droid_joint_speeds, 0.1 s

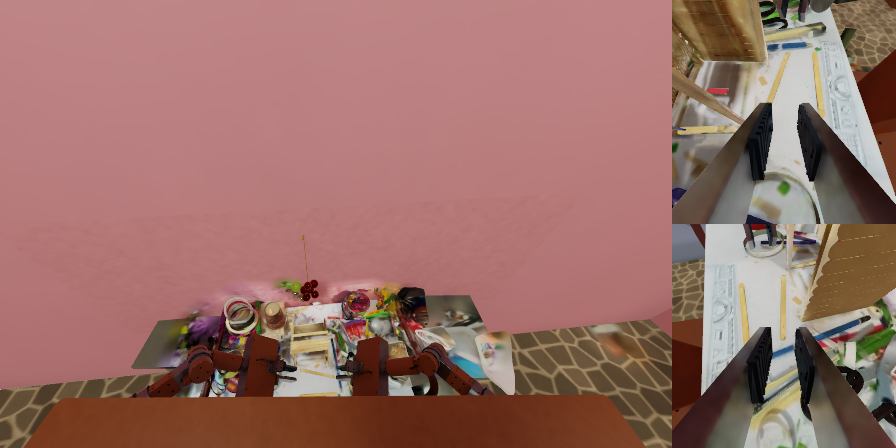R joints 109 -71 -137 -85 60 52 -51, 284 -25 52, 13 70 -70, 98 -18 1, 18. L joints -81 -68 133 -110 -43 55 50, 283 133 51, 5 -71 -70, -100 -8 1, 19. Torso joints 90. Base. Camera 55 1 871, 75 -1 -66, -1 -100 1

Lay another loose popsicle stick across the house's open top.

[-0.01, -0.02, -0.02, 0.05, 0.00, -0.04, -0.03, 0.80, 0.00, -0.03, 0.01, 0.04, 0.02, -0.01, 0.01, 0.79, 0.000, 0.000, 0.000, 0.00]
